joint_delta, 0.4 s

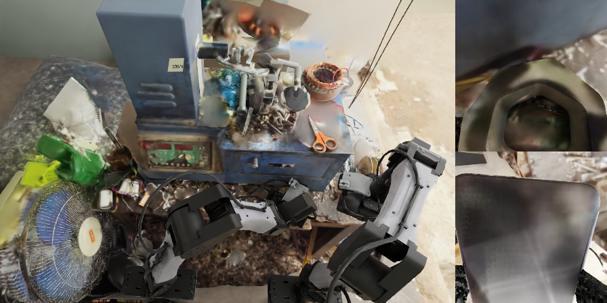R joints -35 85 79 -84 0 -105, 204 -350 167, 0 1 -100, 94 -35 0, 75. L joints -64 114 62 0 -25 -27, 266 -179 18, 62 -32 -72, -47 -88 -1, 92. Camera -94 25 873, 54 1 -84, 6 -100 2

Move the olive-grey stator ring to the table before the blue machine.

R510482479509487500460 L501347435433541503501
